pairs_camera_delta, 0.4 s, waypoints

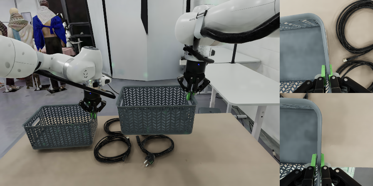R 211 18 757, -6 92 38, 100 7 -1, 5. L -233 115 914, -7 88 47, 100 3 9, 5. Camera 569, -3 -93 -37

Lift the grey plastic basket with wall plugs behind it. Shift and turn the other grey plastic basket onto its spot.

R: position x=-15 y=-4 z=-2 rotation rx=-0.1 ry=-0.8 rz=-0.3 grip=-4 | L: position x=+2 y=+1 z=-2 rotation rx=+0.4 ry=+2.4 rz=+1.0 grip=-4
